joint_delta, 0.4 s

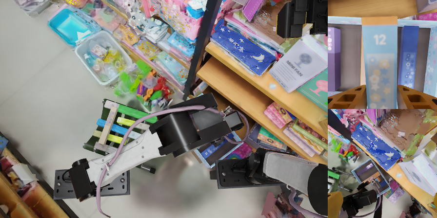R joints -13 77 97 -84 -5 -11, 273 -279 308, 45 -2 -89, -2 -100 1, 94. L joints -70 153 76 4 -5 -16, 168 -181 -208, 19 -25 -95, -81 -59 0, 28. Camera -2 27 704, 28 -2 -96, -6 -100 0

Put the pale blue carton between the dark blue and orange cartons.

L497549545528504530495
